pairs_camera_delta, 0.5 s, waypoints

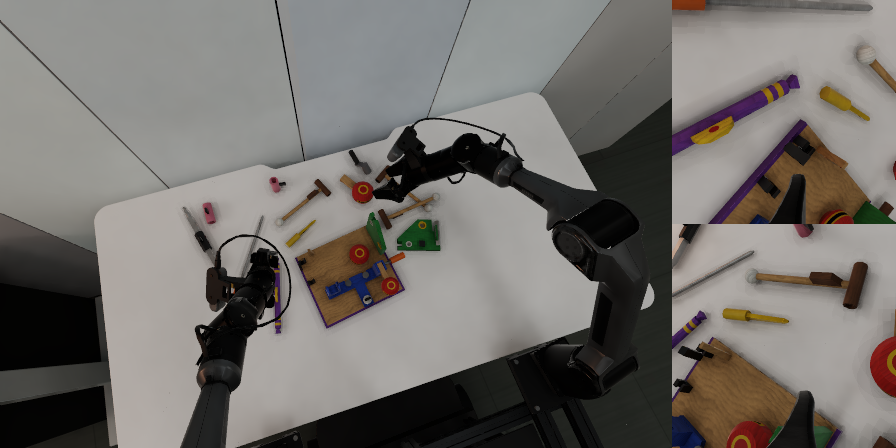R 113 -97 837, -69 18 70, 45 -66 61, 80. L -142 98 773, 10 -28 95, 13 -95 -30, 63. Camera 916, 0 -31 -95

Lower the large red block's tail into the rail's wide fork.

R: position x=-10 y=+7 z=+98 rotation rx=+23.1 ry=-3.5 rz=-16.9 grip=+1 | L: position x=+0 y=+0 z=+0 rotation rx=+0.0 ry=+0.0 rz=-0.1 grip=+1
